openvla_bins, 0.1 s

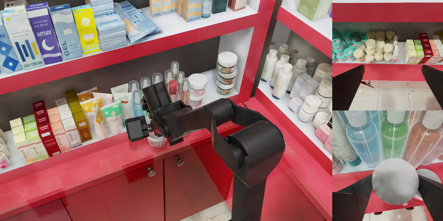R -30 35 906, -20 0 98, 96 -22 19, 55. L -411 69 561, -33 -3 94, 90 -30 30, 86. Camera 724, -1 -69 -73

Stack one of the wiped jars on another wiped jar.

128 128 128 128 128 128 212 128 128 128 128 128 128 255
